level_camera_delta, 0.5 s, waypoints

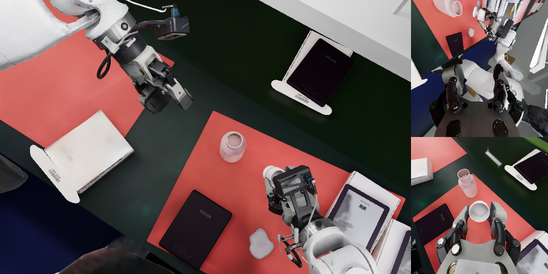R 156 887 147, -37 50 79, 92 6 39, 46. L -57 698 250, 57 63 -54, 61 -76 -24, 64. Camera 1017, 0 97 26, 100 0 0

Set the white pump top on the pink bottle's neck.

R428400485554502536454 L529511458459504503499
